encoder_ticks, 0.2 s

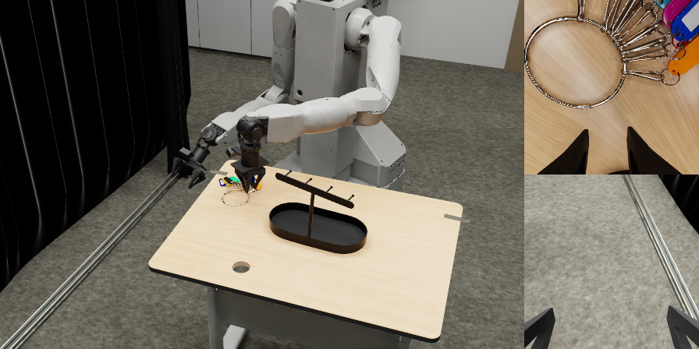R joints 5 -8 0 98 0 -40 1, 607 -280 -215, 79 -6 -61, 3 -99 14, 89. L joints 75 28 -66 -54 -21 7 94, 783 212 53, 1 -1 -100, -96 27 -1, 30. Torso joints -625. Base. Camera 2079 1284 1197, -66 -52 -55, -62 78 0
2100,1952,2053,3158,2050,1588,2055,89,2899,2368,1293,1429,1806,2125,3121,30,-625,0,0,2048

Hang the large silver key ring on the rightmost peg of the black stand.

2100,1952,2053,3158,2050,1588,2055,89,2899,2368,1293,1429,1806,2125,3121,31,-625,10,-2,2037
